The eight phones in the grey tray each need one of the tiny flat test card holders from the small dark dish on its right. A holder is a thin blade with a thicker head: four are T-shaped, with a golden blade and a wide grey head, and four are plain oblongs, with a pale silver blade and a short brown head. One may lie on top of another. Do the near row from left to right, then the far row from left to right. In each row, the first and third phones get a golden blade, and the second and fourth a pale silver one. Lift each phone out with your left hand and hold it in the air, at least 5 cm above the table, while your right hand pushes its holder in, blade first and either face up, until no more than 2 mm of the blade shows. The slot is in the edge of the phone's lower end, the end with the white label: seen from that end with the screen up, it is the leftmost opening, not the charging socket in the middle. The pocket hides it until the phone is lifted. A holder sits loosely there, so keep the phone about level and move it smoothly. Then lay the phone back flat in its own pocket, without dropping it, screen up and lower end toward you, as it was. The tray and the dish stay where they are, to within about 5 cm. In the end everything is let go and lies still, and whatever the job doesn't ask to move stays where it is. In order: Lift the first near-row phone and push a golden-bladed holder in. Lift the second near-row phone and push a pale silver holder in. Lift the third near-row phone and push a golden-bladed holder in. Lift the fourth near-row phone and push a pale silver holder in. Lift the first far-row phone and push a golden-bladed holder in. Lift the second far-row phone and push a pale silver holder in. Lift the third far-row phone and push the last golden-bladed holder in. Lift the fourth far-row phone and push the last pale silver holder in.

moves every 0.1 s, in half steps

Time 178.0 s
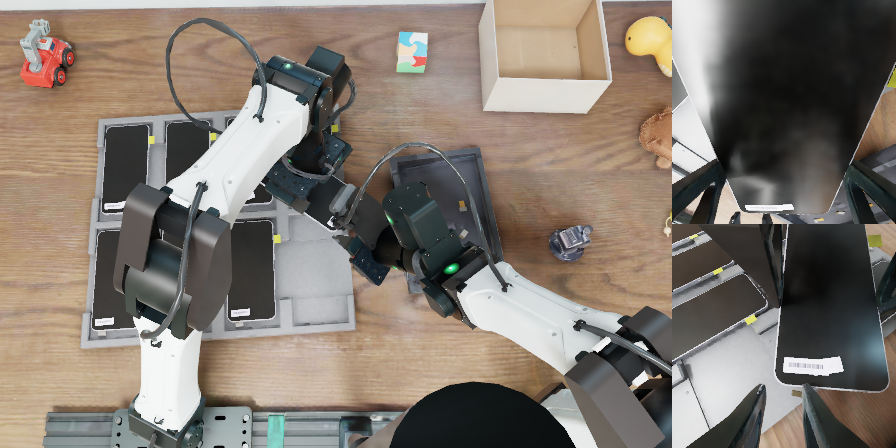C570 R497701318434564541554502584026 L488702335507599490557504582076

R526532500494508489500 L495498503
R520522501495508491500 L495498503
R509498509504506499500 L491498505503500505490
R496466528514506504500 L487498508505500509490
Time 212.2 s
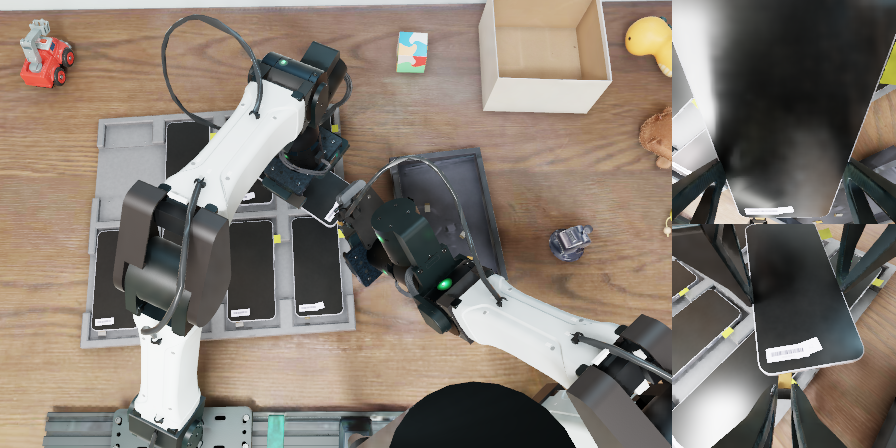C570 R498700320443563553571505570011 L486702337507599492559503581076

R491496505501464494490 L498496498
R488494510501468492490
R488494512503478494490 L500496502
R487494516503486496490 L499496504
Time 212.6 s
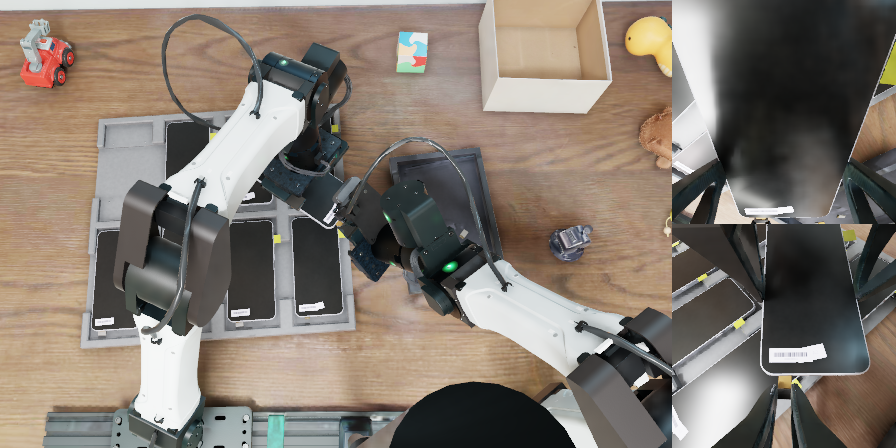C570 R498700320438565544561505579011 L486702336506599491559504581076

R489494517502492498490 L503496505
R489492521 L505494505
R491490519 L507492505
R493490519 L508492503
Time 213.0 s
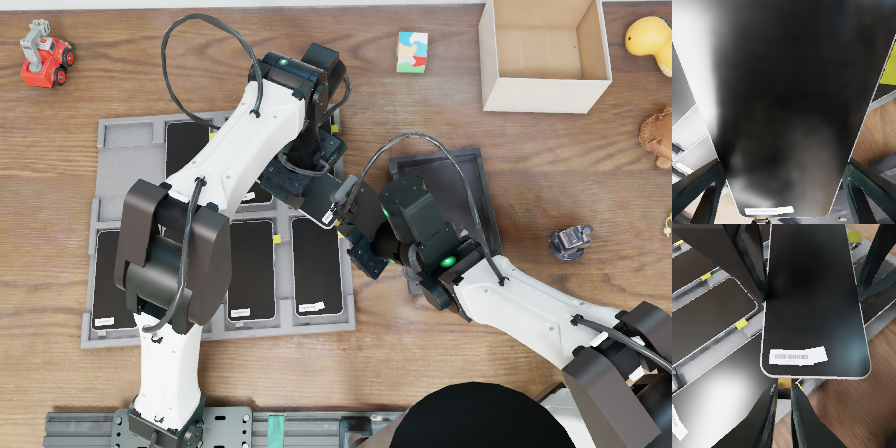C570 R497700320437565542559505580011 L485702337505599491559505581076

R494492515 L508494503
R494494515 L508496501
R494494513 L506496501
R494494513 L506498499
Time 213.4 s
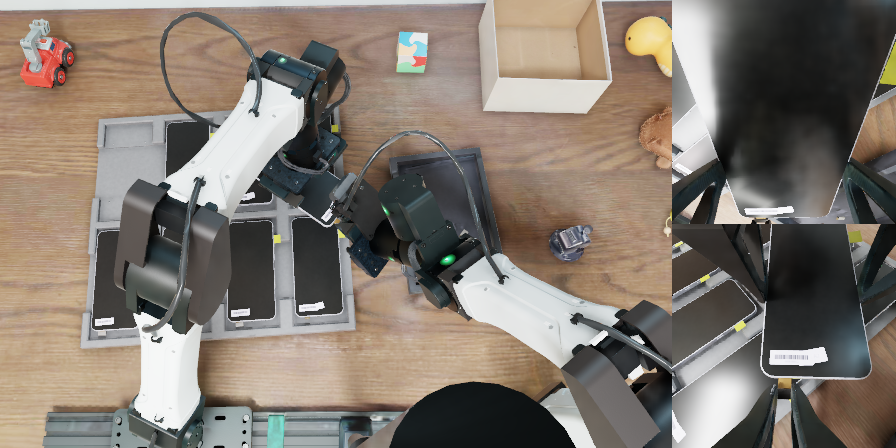C570 R497700321437565542559505580011 L485701337505599491559504581076

R496496512 L507498497
R497496510 L509498495
R497496508 L509498495
R499496508 L509498497
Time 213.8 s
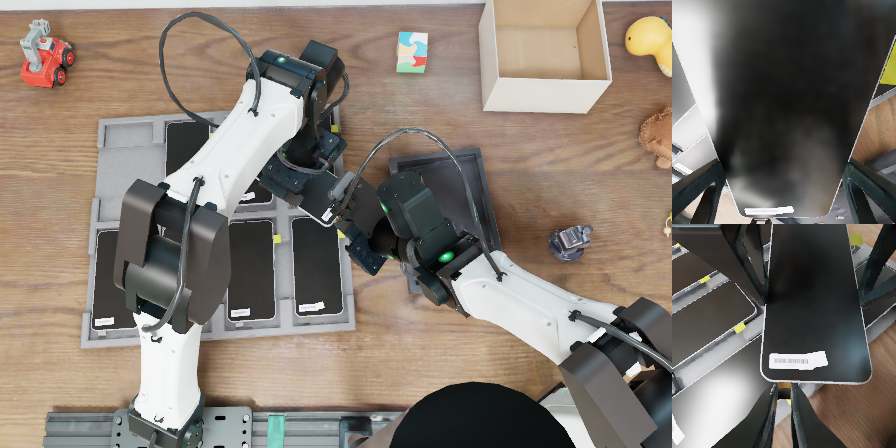C570 R496699322436565542559505581011 L485701337506599491559504581076

R499496506 L507498497
R499498506 L506498499
R501498504 L504500499
hold
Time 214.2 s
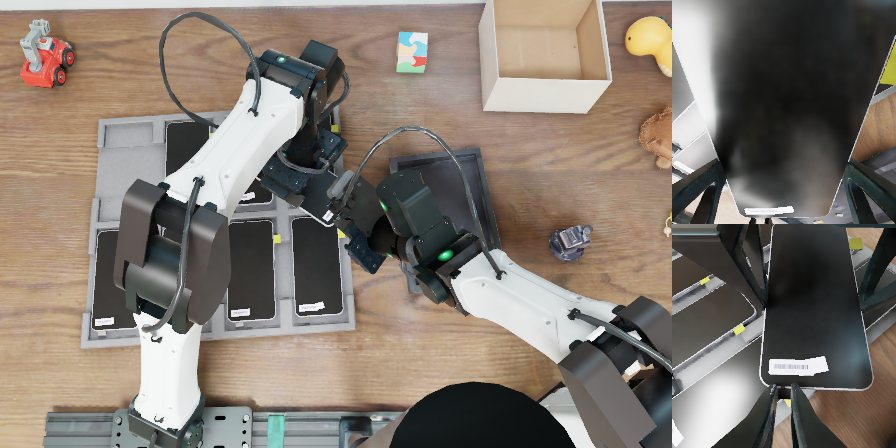C570 R496699322436565542558505581011 L486701337507599491558504581076

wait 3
R502500500502500498516
R502500498502500498516
R507500495502500500512
R513502494 L497500491
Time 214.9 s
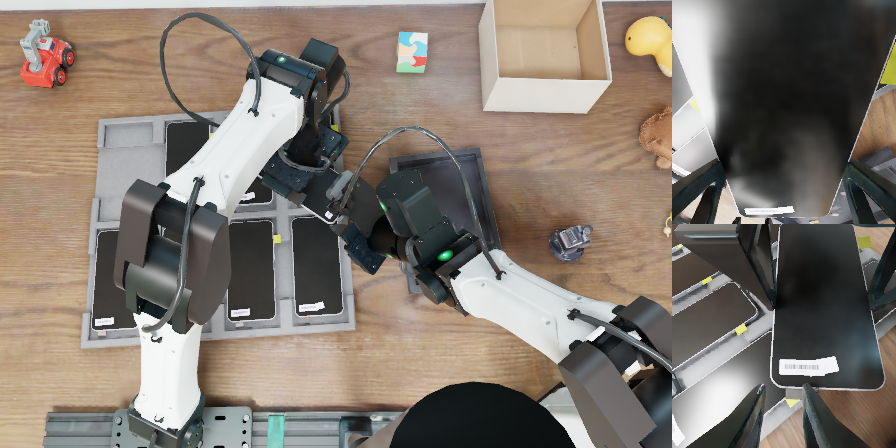C570 R496699322436565542558505582026 L486701338507599493558502582076

R522502487 L499500492
R529502482 L499500494
R529502482 L499500494
R524510486500502498500 L492500497
R522518487499502496500 L488502502
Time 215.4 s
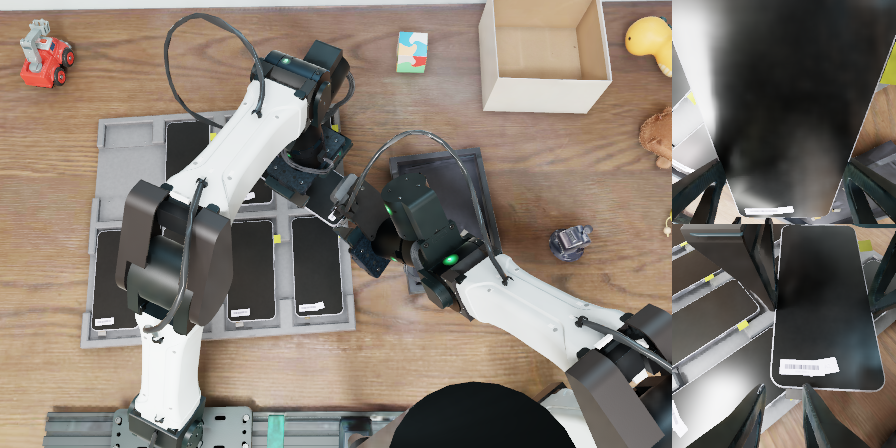C570 R497699321436564542557504582026 L488701337508599491559502581076

R522524489497502493500 L488502502
R522530487495502491500 L490502502
R522534487493504491500 L490502502
R522536489493504491500 L490502502
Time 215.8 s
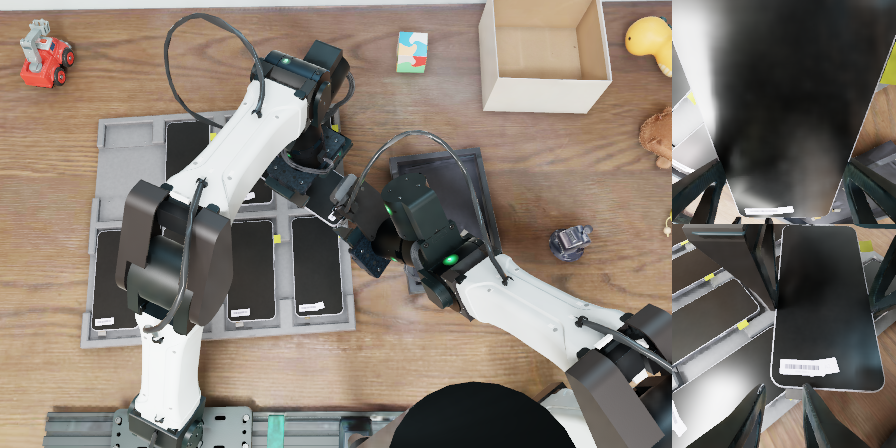C570 R497699320436564542557504582026 L488701337508599491559502581076

R522536489493504491500 L490502502
R522536489493504491500 L490502502
R522536489493504491500 L490502502
R522536489493504491500 L490502502
R522536489493504491500 L491502503
R522534489493504491500 L492502501
R522534489493506491500 L492502501
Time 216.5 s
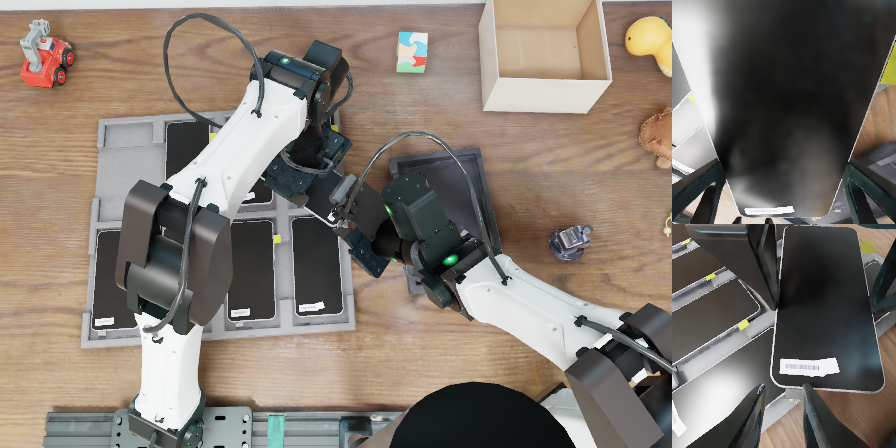C570 R497699320435564542556503583026 L488701337508599491559502581076

R522534489493506491500 L494502501
R522532489493506493500 L494502501
R512516498497504495500 L496500501
R500482514506504503500 L493502503
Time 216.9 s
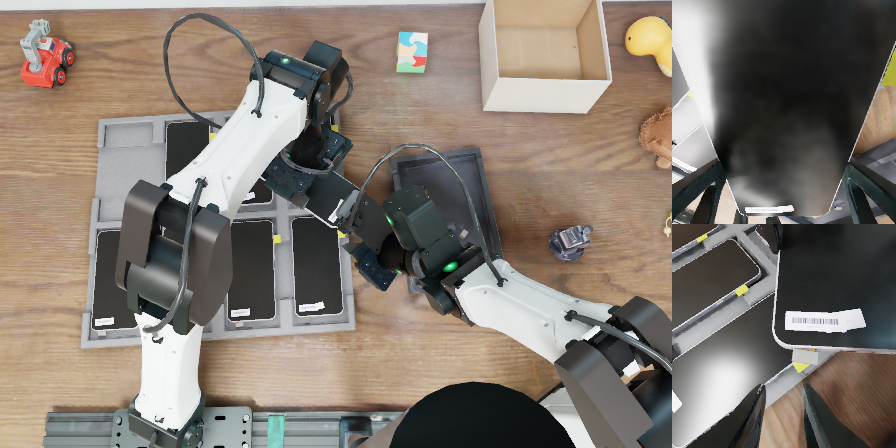C570 R501707316439570537557506582026 L488701337509599491559502581076

R495470519508504503500 L493502503
R495472519508504503500 L493502503
R493470519509502505500 L494502501
R491470519509502505500 L494500501
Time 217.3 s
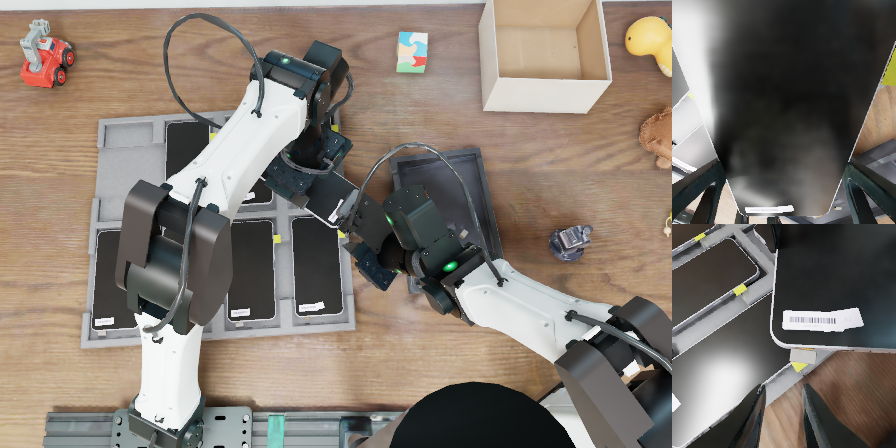C570 R501707317440571537557505582026 L488701337509599491559502581076

R492472515507502505500 L494502501
R494478511506502503500 L496500501
R497486508
R500496502
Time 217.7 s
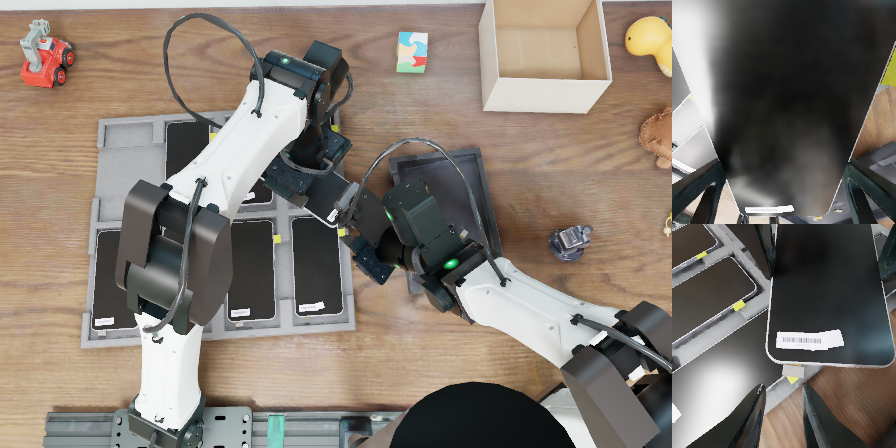C570 R500703319439568540558504582026 L487701337508599491559503581076

hold
hold
hold
R501502504500502500474
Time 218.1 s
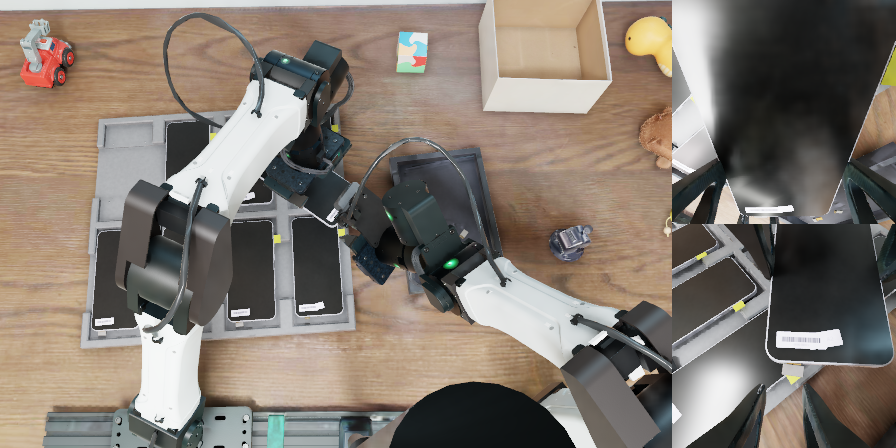C570 R500703319439568540558504581026 L487701337507599491559503581076

R502500510500504500474
R500502510500504500494
R497500508
R493504505
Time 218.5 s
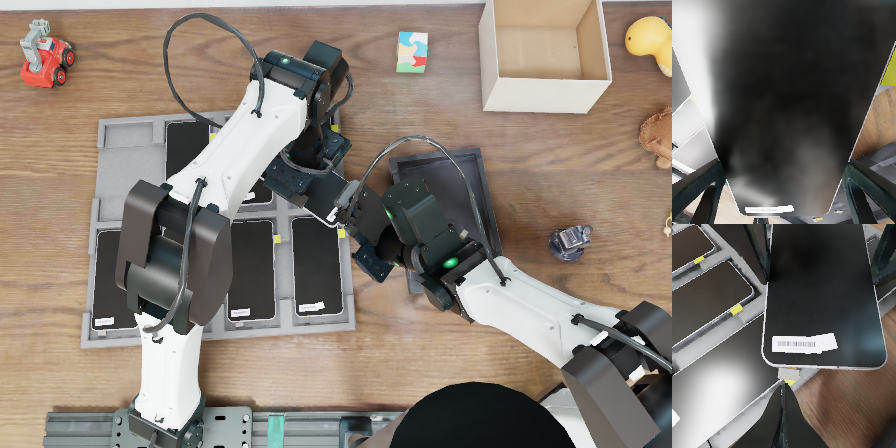C570 R499703320439568542559504581000 L487701337507599491559503581076

R493504507
R497508510
R495510507
R495512509
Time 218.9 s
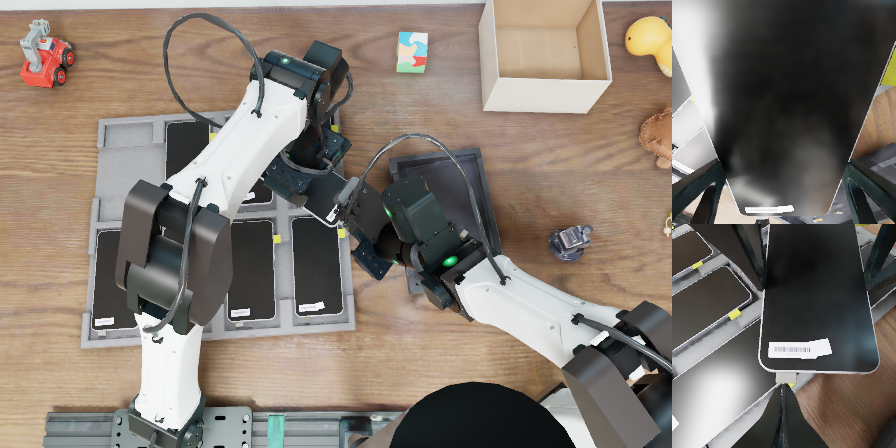C570 R499702320439567542560503580000 L487701337507599491559503581076

R495512507
R495512507
R495510505
R495512505
R497510506
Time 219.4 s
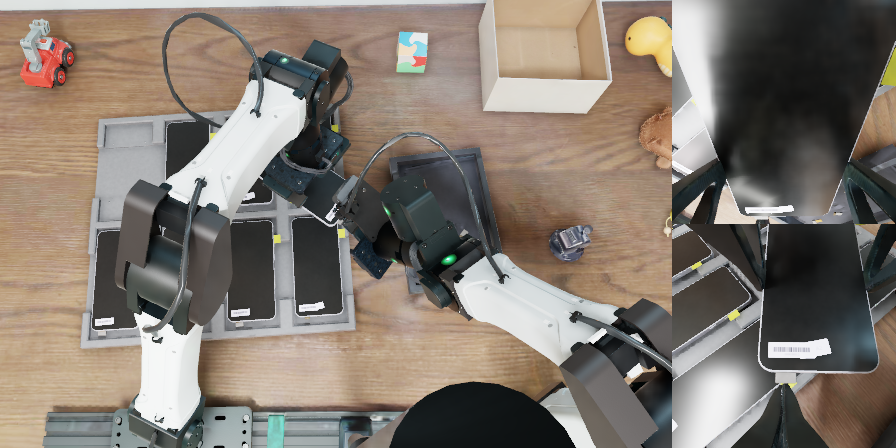C570 R499702321439567542560503580000 L487701337507599492559503581076

R497512506
R497510504
R498508500
R500504500
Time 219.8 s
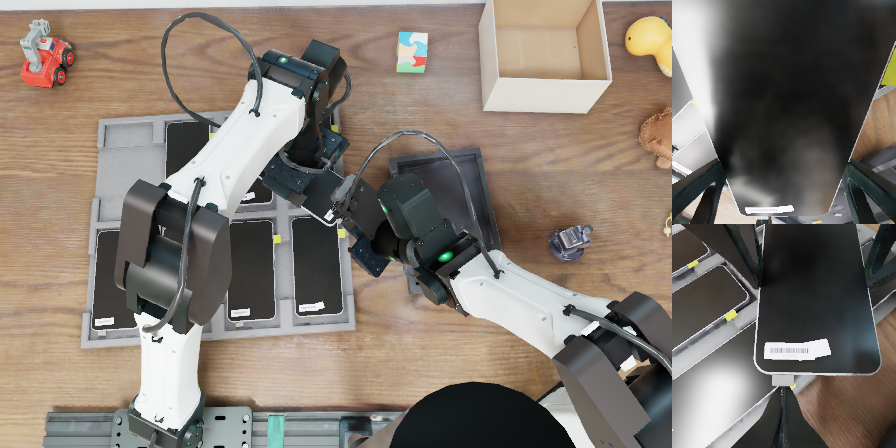C570 R498703322440568542560504580000 L486701337507599492559503581076

hold
hold
R518498491500504500520 L482502501500508500490
R533494483500508500520 L459504506500514500490
R542492478498520500513 L434506508500522500490
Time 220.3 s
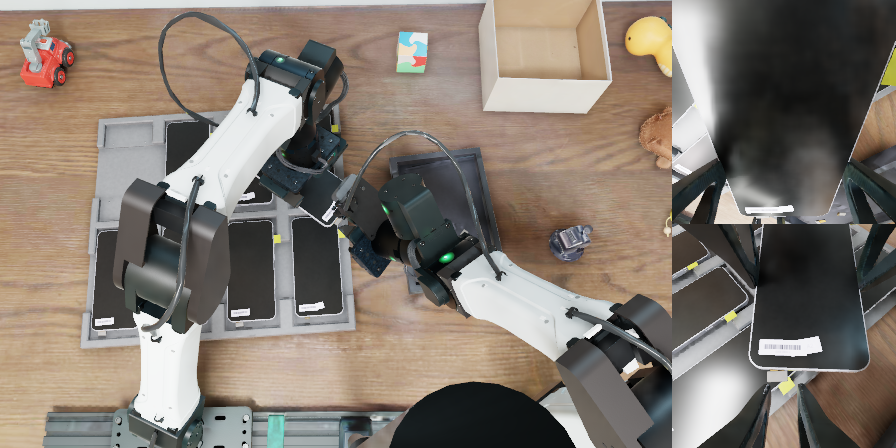C570 R499702321440567544561503579019 L484702337507599490561503579076

R551494473498530500500 L411504513500528500490
R548504475494534497500 L413498513502530498490
R550514475493536495500 L415494513504534499490
R548516475493536495500 L415494511506536499490
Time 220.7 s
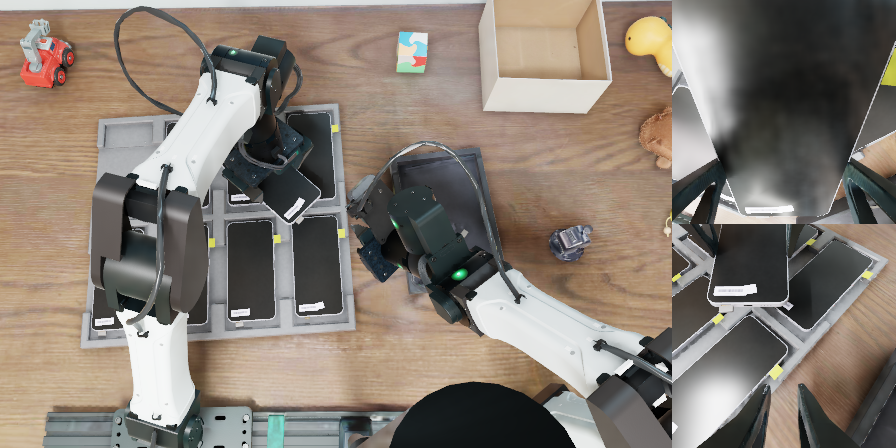C570 R504699321447566553573503569020 L471704340508599488569503572076

R552516476493538495500 L409494512506538499490
R542516478494530497500 L432492510506530501490
R543516482494530497500 L432494510506532503490
R547520483495532495500 L424496511506534503490
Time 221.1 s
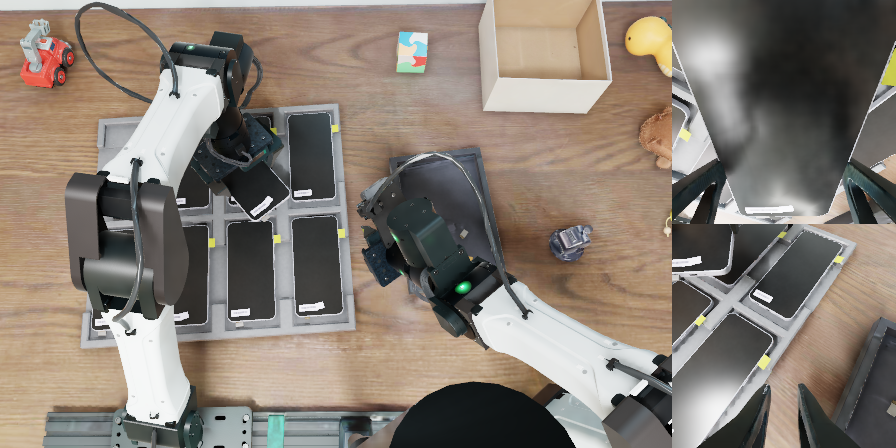C570 R508699320456567560582504557020 L460704342509599488578501563076

R551520482495536495500 L411496511504536503490
R543520482497528495500 L424496509503528505490
R545520485496530497500 L422498508503530507490
R548522487495532495500 L419500512503532507490
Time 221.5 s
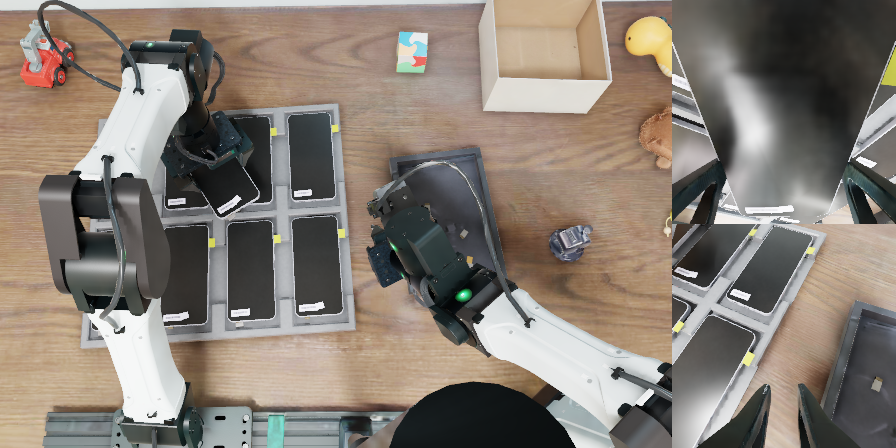C570 R512699320465568565590504544020 L449704343509599488585499553076

R552524488495536495500 L409502514501536504490
R543520486497528495500 L423502515501528506490
R544520489497528495500 L422508521501530506490
R548524487497530495500 L420514518499534506490
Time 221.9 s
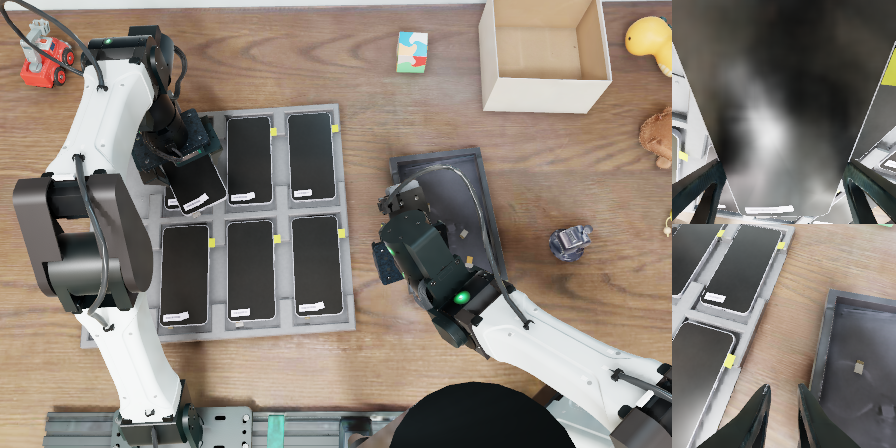C570 R515700321474568568595504532020 L438703344508599489589498545076

R552524488495536495500 L410518521499538506490
R545524485495528495500 L423514515499528506490
R544524489497528495500 L421512516499530506490
R544524490497530495500 L417512516497532506490
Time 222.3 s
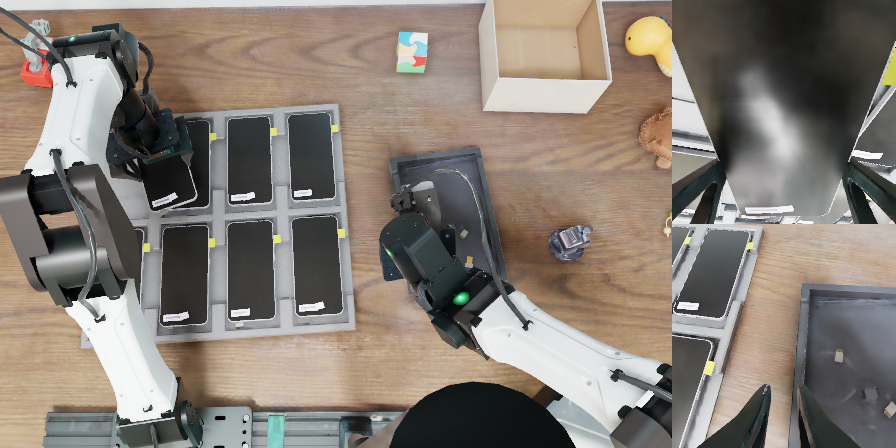C570 R520700322483568571598505518020 L427704346507599488594497533076

R548526489495536493500 L408516520499536506490
R542526488495528493500 L423516513497528506490
R541518494499532496500 L423524513497530506490
R545514497499536496500 L419530514497532504490
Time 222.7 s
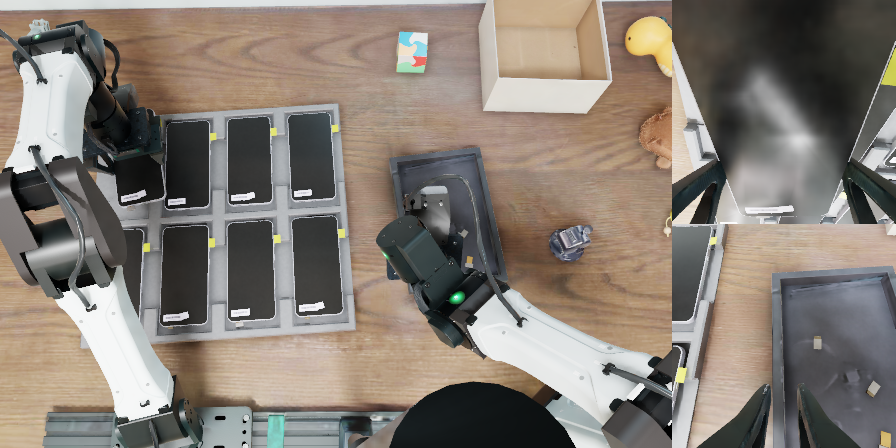C570 R525704321497570571600503502020 L415706349505599488598497520076

R543514498499536496500 L425532515497532504490
R544506505500542498500 L438544507495524505490
R550504506502548498500 L455552503495518505490
R556508506502554498500 L469552505497512506490
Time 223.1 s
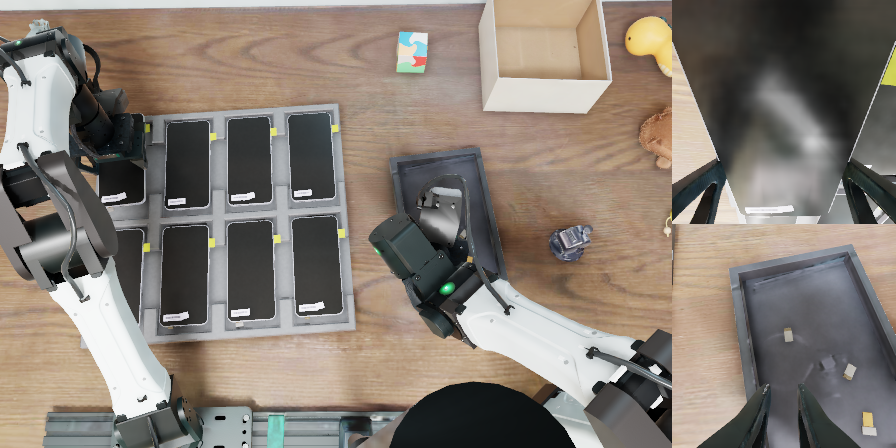C570 R530706322509572569599501485020 L408710349505599487599497511076

R560510507504558499500 L479552503497508504490
R560514507504560499500 L487542494493506503490
R560514507506558499500 L490536486491504503490
R546510503506546499500 L490532486491504503490
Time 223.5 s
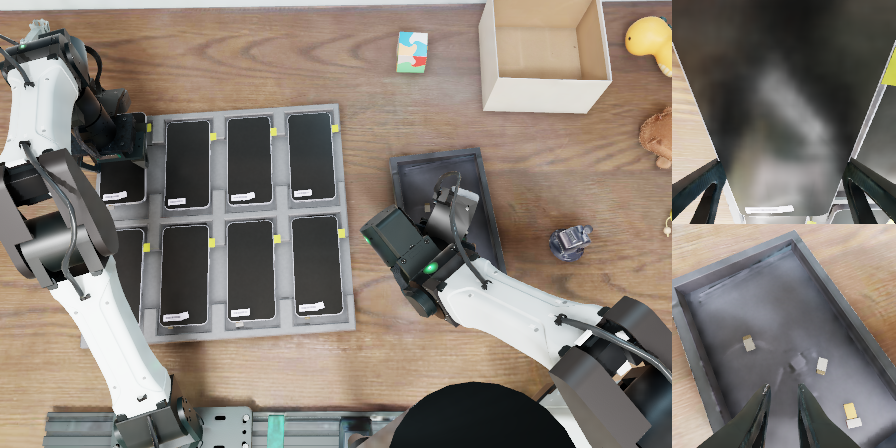C570 R537709323530573561590499457020 L407713351504599489600497508076

R540508502509540497500 L490530488491504503490
R536508501507534497500 L489526490493504503490
R536512499505532497500 L489526490493504503490
R535510497505528497500 L489524490493502503490
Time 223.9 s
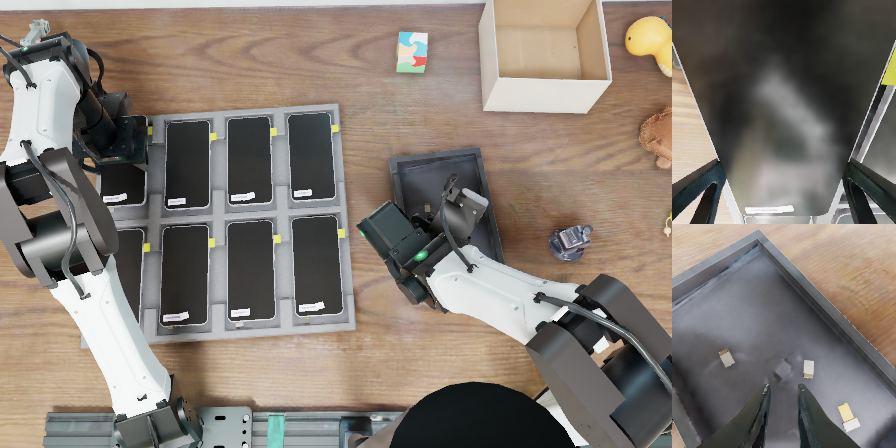C570 R540711324539573557582500443020 L406715351503599488600498507076

R529506498505522497500 L491518493494500501490
R527506496503514494500 L495510495
R529506496501510494500 L496500499
R531510497501506492500 L500496502
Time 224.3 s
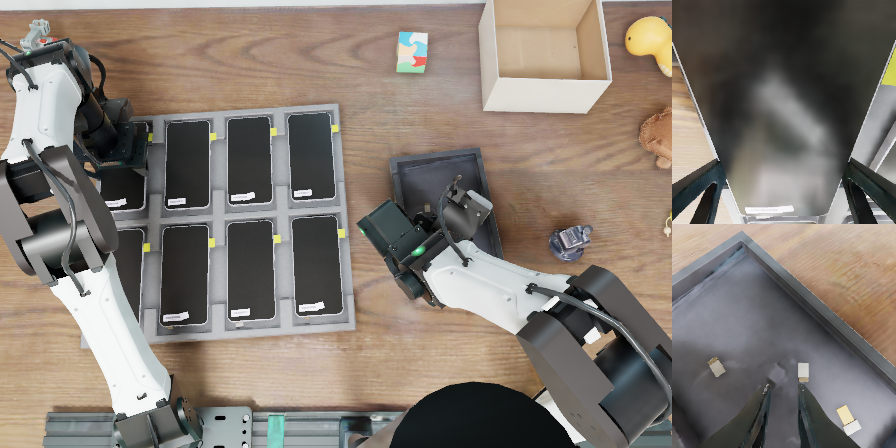C570 R542713324541572555579502439020 L406717349503599485600498507076

R527510494501504492500 L500496502
R526510488497502491500 L500496502
R529510484496502489500 L500496502
R529510484496502489500 L500496502
R529510484496502489500 L500496502
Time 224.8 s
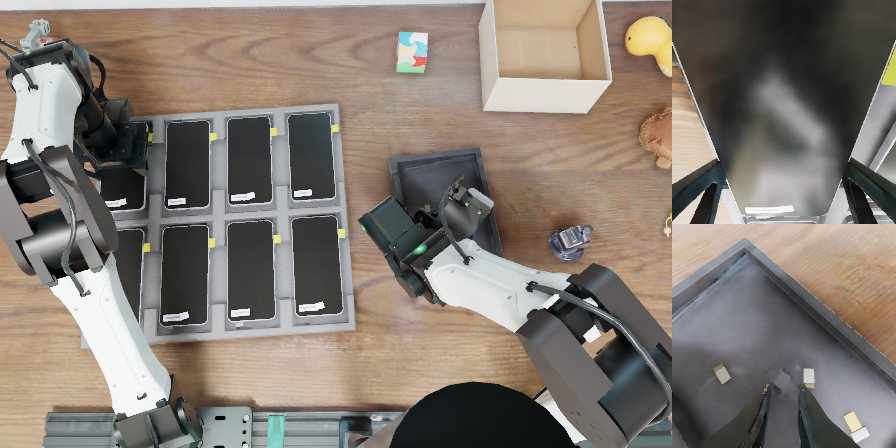C570 R542712325541572556578504438020 L406717349503599485600498507076

R529510484496502489500 L500496502
R524510486495502491500 L499496504
R516506488497500493500 L499496504
R509502493 L499496504
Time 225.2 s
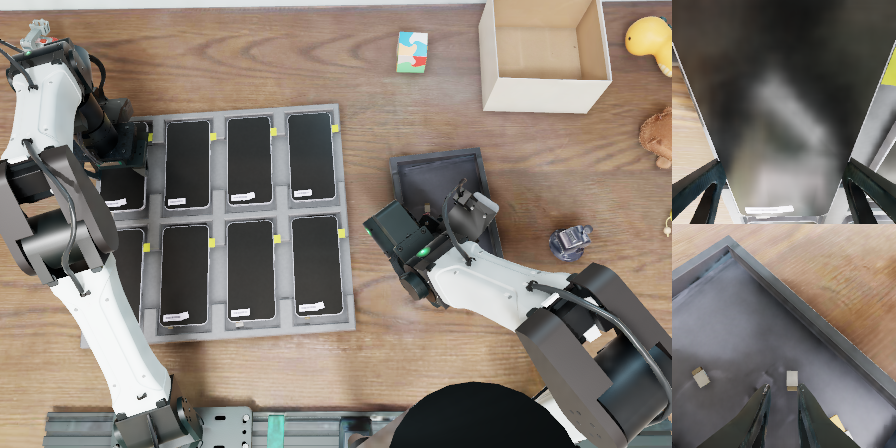C570 R545713324544571555578501437020 L406717349503599485600498507076

R505500497 L499496504
L499496504
L499496504
L499496504
L499496504
L499500504
L499506506
L501510504
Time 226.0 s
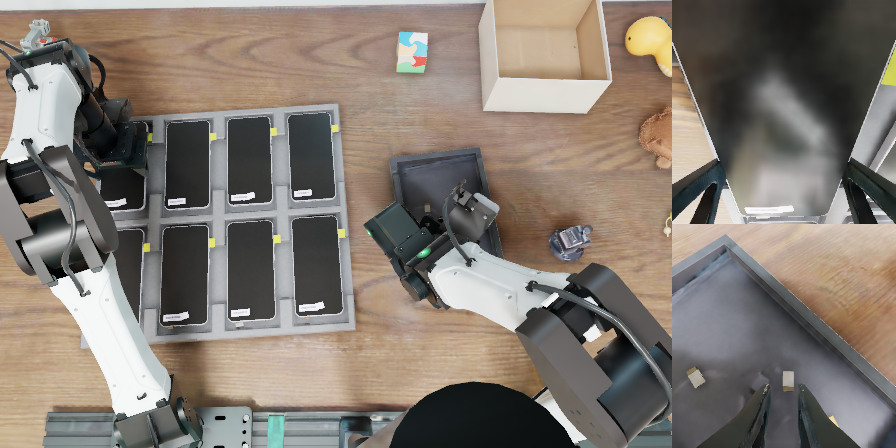C570 R545714323545571555578500437020 L405717350502599486600499507076

L502514502
L502516500
L503520494
L503520492
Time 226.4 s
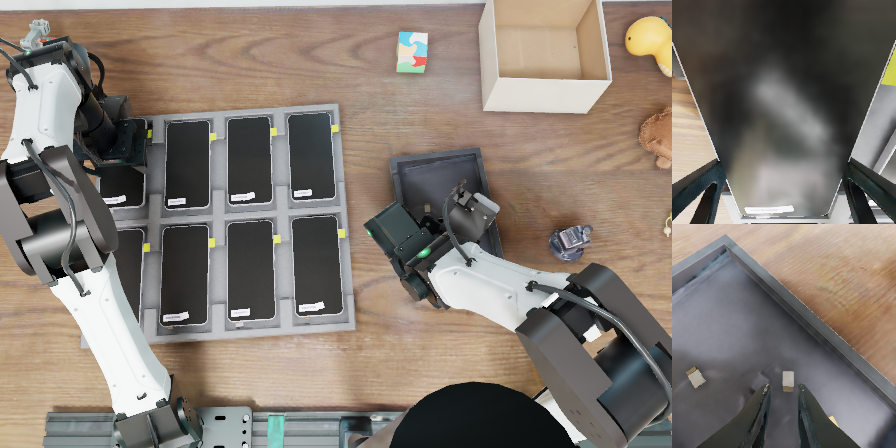C570 R545714323545571555578500437020 L405717351502599488600499507076

L505518491
L506518487494500499490
L506518487494500499490
L506518487494500499490
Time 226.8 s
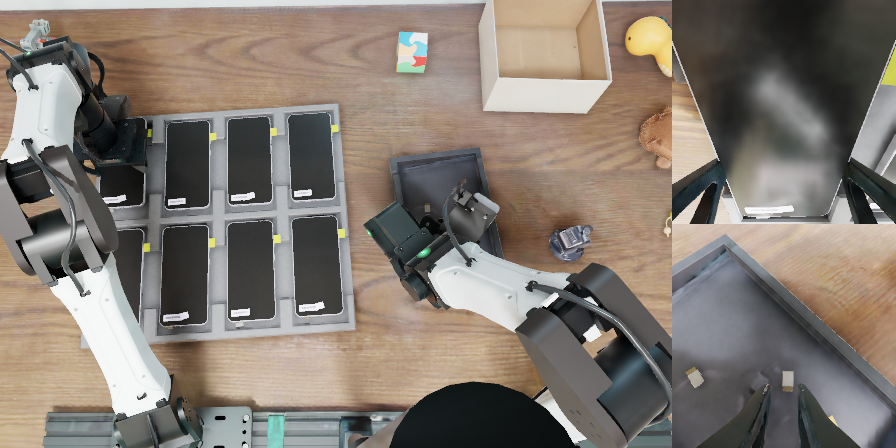C570 R545714323545571555578499437020 L405718352501599489600499507076

L506516487494500499490
L505512491
L503510494
L501506496
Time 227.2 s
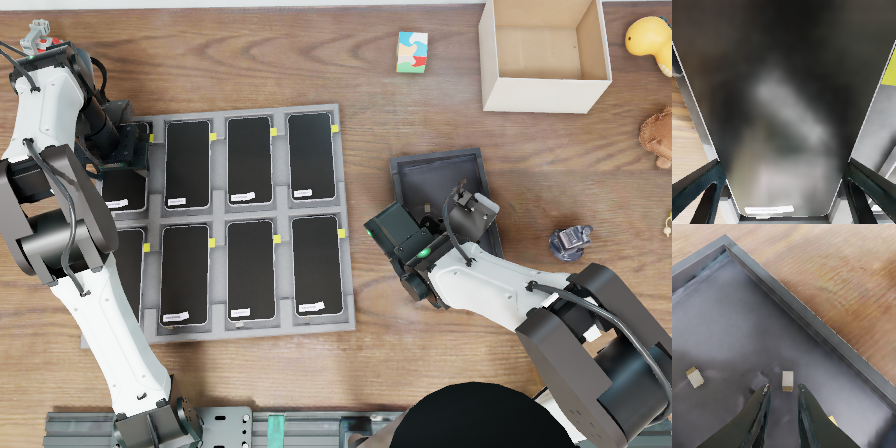C570 R545714323545571555578499437020 L405719350502599487600499507076

L500504498
hold
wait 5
R502510500 L500500500500500500517
R506518503 L500500500500500500517
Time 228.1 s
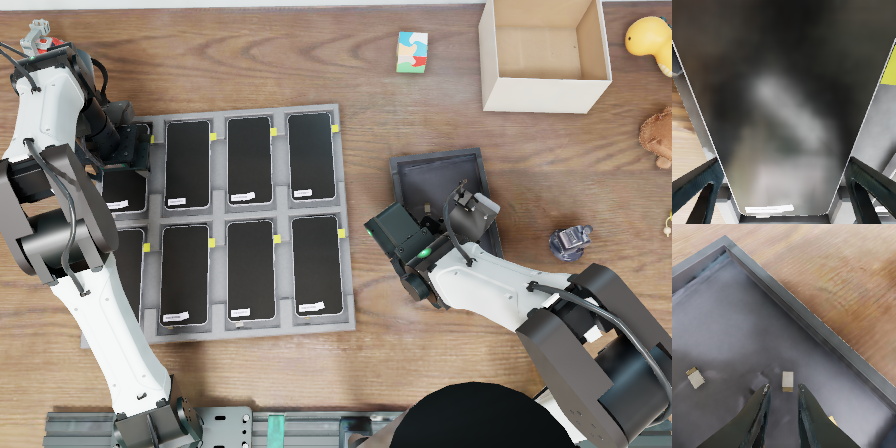C570 R545714323545571555578500437020 L405720350502599486600499507079

R508520503 L500482500500500500512
R508522501 L500462500
R504522499 L516440504
R502520498494498497500 L530418515506500501500
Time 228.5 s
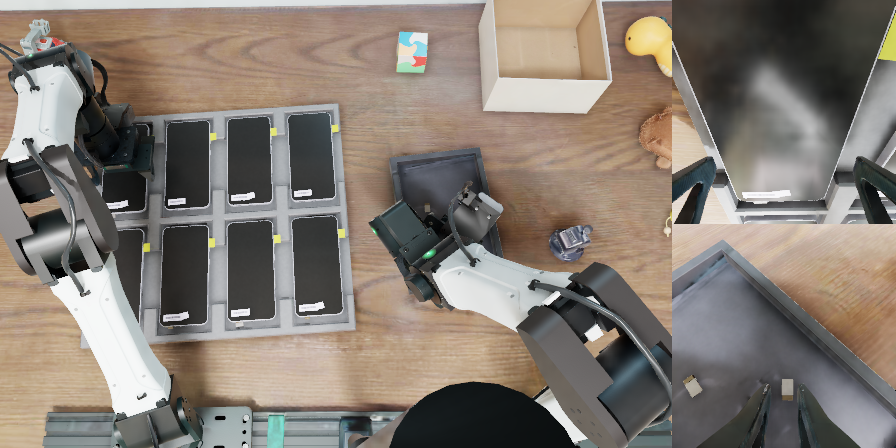C570 R546714324544570556577502437020 L406717347503598482600498508091

R501518496494500497500 L531420523510500502500
R501518496494500497500 L554432528514502502500
R499518496494500497500 L573446527516502502500
R498518498494500497500 L589452524516500502500
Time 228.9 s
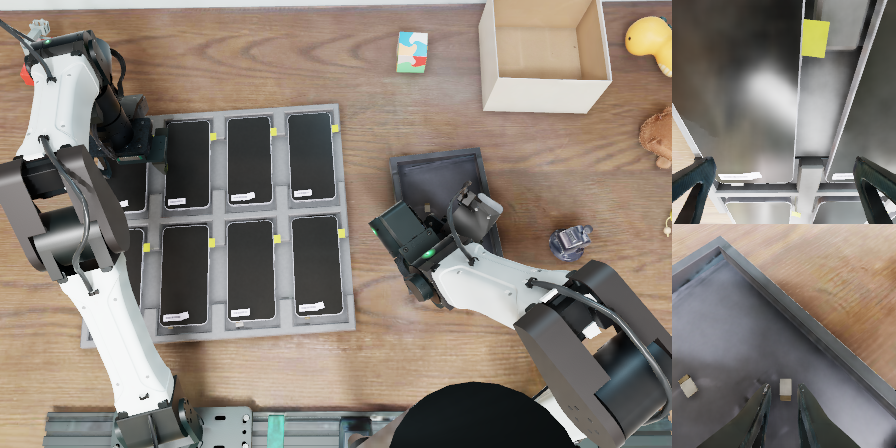C570 R547715324545570555577500437020 L414713349502598482600499506091

R498514498 L571456515512500500500
R496506501 L563468512510498500500
R495500503 L555476508510496500500
R495500503 L554478506510496498500
